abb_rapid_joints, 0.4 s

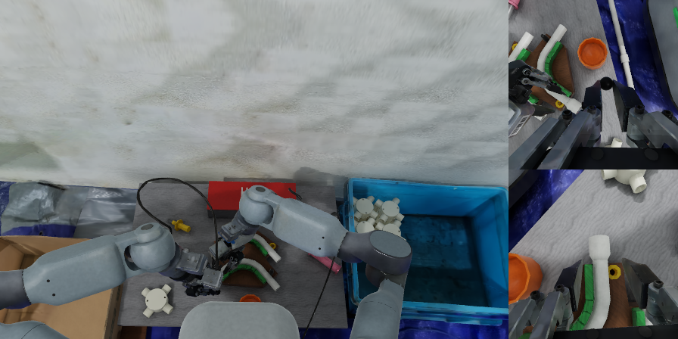R joints 2 68 -56 81 10 -10 -72, 367 74 260, -33 37 -87, 75 67 0, 44. L joints -22 -26 65 -131 -34 42 53, 264 67 405, -9 -42 -90, -97 25 -2, 13. Camera -16 -6 1555, 49 -2 -87, 0 -100 2
T_ROB_R: MoveAbsJ [1.9,67.9,-56.3,81.1,9.5,-10.2,-72.4], vmax, fine, tool0;
T_ROB_R: g_MoveTo 43.7;
T_ROB_L: MoveAbsJ [-22.3,-25.7,64.8,-130.8,-34.0,42.1,53.3], vmax, fine, tool0;
T_ROB_L: g_MoveTo 13.4;

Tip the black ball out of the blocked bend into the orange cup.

T_ROB_R: MoveAbsJ [0.0,69.5,-57.6,79.9,8.4,-10.1,-70.1], vmax, fine, tool0;
T_ROB_R: g_MoveTo 44.2;
T_ROB_L: MoveAbsJ [-22.5,-25.7,65.0,-130.8,-34.1,42.0,53.1], vmax, fine, tool0;
T_ROB_L: g_MoveTo 0.0;
